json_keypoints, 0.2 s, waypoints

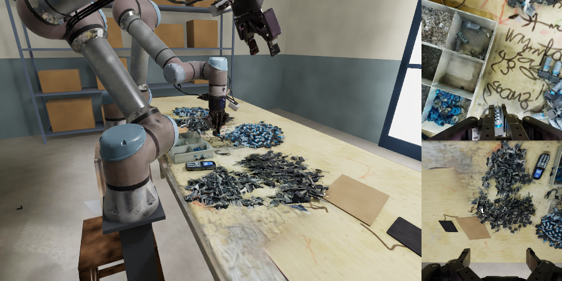R 375 -395 425, 47 0 -88, 1 100 0, 87. L 405 -20 78, -1 0 -100, 95 31 -1, 13. Camera -13 -960 447, 36 86 -37, 92 -38 0
{"right": {"points": [317.9, -394.3, 530.9, 374.0, -448.5, 425.1, 375.1, -341.4, 425.2]}, "left": {"points": [405.6, -20.3, 198.2, 420.3, -15.0, 78.2, 389.3, -25.0, 78.3]}}

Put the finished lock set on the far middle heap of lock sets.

{"left": {"points": [434.4, -11.4, 199.5, 443.5, -8.3, 79.4, 424.1, -14.2, 79.5]}}
